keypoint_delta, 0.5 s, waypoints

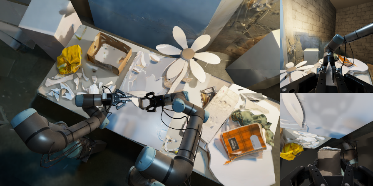R 20 1238 245, -92 39 -8, 7 -5 -100, 63. L -57 1112 251, 99 15 6, 6 0 -100, 17. Camera 1481, 1 97 25, 100 -1 0

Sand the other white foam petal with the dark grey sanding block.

R465439500494473461489477540 L500500500499500517501500483
